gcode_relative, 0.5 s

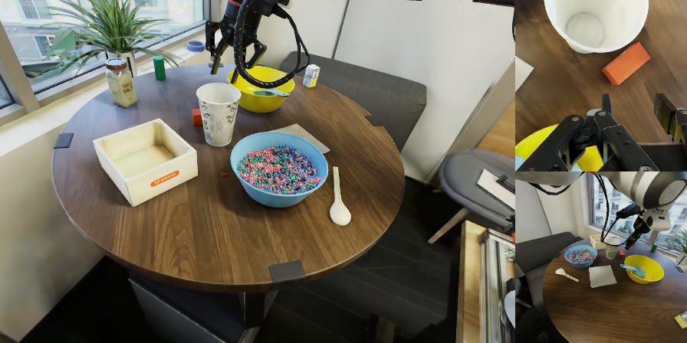R 790 5 110, 11 33 -94, 96 20 18, 46. Camera 421 514 392, 33 -66 -67, -85 -52 10

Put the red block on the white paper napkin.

G91 G1 X3.3 Y2.6 Z-22.3 A9.4 B4.5 C-15.9 S77.5
